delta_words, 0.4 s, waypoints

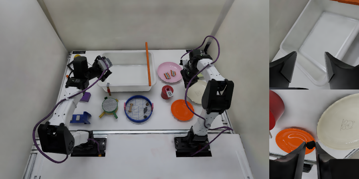R 343 842 546, -7 99 14, 94 2 33, 19. L -154 683 561, 66 31 68, 55 41 -72, 57. Camera 959, 0 85 52, 100 0 0

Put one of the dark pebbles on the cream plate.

R right 74 down 40 away 31 tipaway 1 cw 9 close 19 L open 1
